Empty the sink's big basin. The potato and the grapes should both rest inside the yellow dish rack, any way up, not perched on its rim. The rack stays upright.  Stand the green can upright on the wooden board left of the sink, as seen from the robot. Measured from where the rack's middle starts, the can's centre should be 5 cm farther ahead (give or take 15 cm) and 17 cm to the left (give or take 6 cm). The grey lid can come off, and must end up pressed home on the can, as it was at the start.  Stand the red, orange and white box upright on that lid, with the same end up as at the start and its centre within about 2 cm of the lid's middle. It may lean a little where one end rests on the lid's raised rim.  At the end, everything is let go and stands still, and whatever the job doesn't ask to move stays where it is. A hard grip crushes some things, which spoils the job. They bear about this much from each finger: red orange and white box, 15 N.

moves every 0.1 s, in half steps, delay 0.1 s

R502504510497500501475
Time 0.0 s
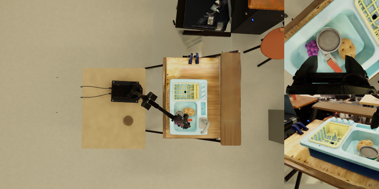C587 R554961228505598518562483576051

R502510523496500500475
R504522538486494502486
R504530549478492504500
R505530552479490507500
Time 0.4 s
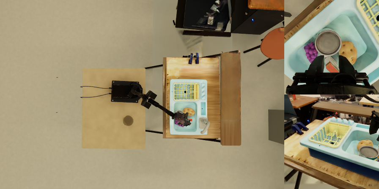C587 R555965231502599511562490578027

R505532547481488506500
R504536533489492504500
R502540523498496504500
R500528513
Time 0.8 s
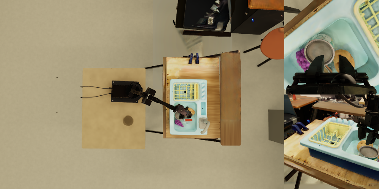C587 R555972238497600500558502581027

R499518506
R500510504
R501506503
R498504504
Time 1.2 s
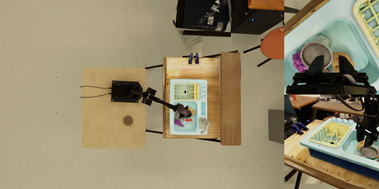C587 R556975239497600500558502581027

R498504504
R499502502
hold
hold
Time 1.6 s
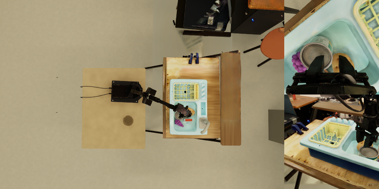C587 R555975239496600500558502581027

hold
R500506500
R500512500
R502510501
R502514501
R502516501
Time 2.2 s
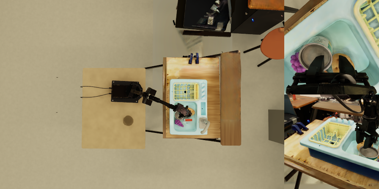C587 R556977239497600499558502581027

R500514500
R499516502500500500500
R500516500
R500514500
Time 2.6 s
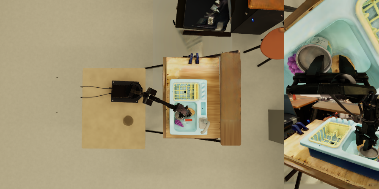C587 R556979239498600499558502581027

R500516500
R500520500
R500500500
R500500500500500500500
R500502500
hold
R500502500500500500473
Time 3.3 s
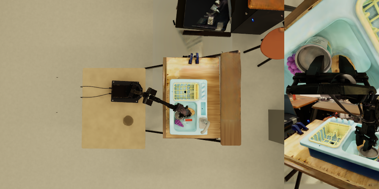C587 R556980239498600499558502581027

R500500500500500500473
R499502502502500501487
R497504501502500501492
R499502502502500501492
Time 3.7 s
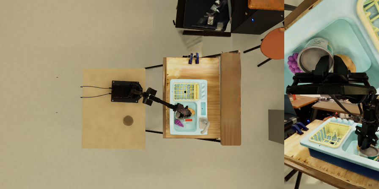C587 R556979239499600498558502581009

R499502502502500501492
R500482500
R500464500498500499492
R501436498
R504410500
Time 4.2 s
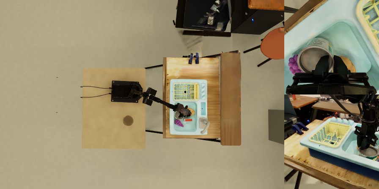C587 R555979239496600499558503581009

R504392529498500495492
R504388555497500492492
R504420596496492494492
R503458624498488495492
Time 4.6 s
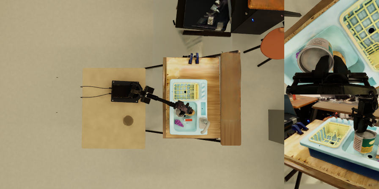C587 R555961246496600500559503580009

R501480637497486496492
R502488640498486495492
R502490640499484497492
R501490641498484499492
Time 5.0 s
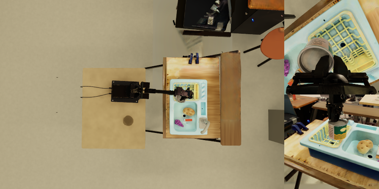C587 R556958271497600499556502583009

R500492639498484499492
R499492636499484497492
R499492627499486497492
R498492620499488497492
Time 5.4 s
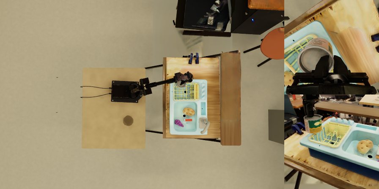C587 R555958297497600498551503586009

R501504610499488497492
R504514605502488496492
R501542579500490500492
R496558556498492499492
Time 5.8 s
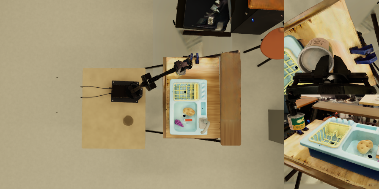C587 R555961317498600498545503589009

R498564530
R497564514
R498558504
R501550498
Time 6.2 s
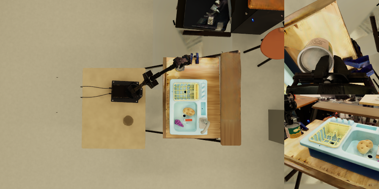C587 R555974323498600498544502590009

R504542493
R506538487
R507528490
R506522492
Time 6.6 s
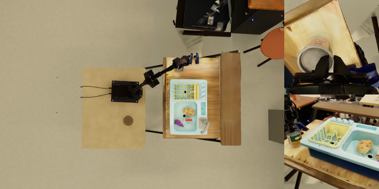C587 R555982323498600498543502590009

R505514494
R505510494
R505506494
R507502495
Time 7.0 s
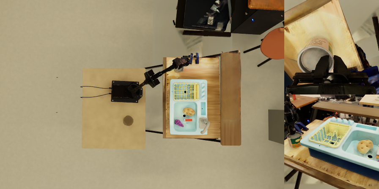C587 R555985323498600498543503590009

R507502495
R507502495
R505504494
R507504495
R504502496
R504502496
R504502497
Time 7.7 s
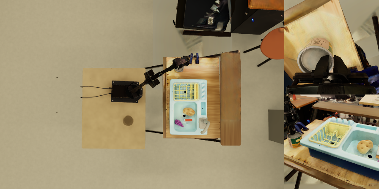C587 R555985323499600498543502590009

R502502496
R502502496
R502502496
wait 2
R501500498500502500525
R501498498500502500525
R497500496499500502518
